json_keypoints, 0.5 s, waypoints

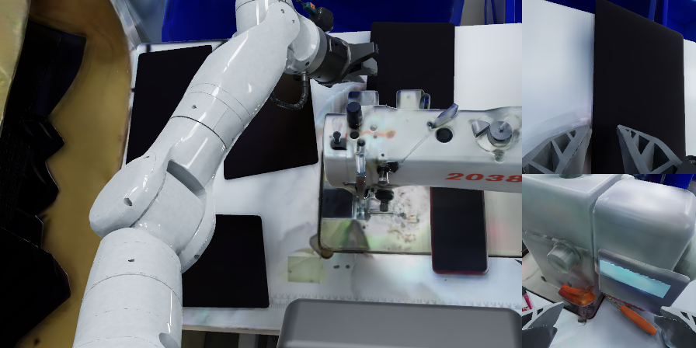R 259 -403 168, 75 32 -58, 40 -92 2, 79. L 593 62 27, 25 -48 -84, -2 -87 49, 21. Camera 3 -1 941, 40 21 -89, 10 -98 -19
{"right": {"points": [168.7, -440.5, 237.9, 238.9, -357.3, 167.3, 278.6, -447.8, 169.3]}, "left": {"points": [562.7, 120.4, 127.2, 592.8, 44.4, 36.9, 593.8, 80.3, 16.5]}}

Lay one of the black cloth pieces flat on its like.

{"left": {"points": [564.8, 117.8, 120.9, 594.6, 52.0, 24.5, 595.1, 69.5, 14.8]}}
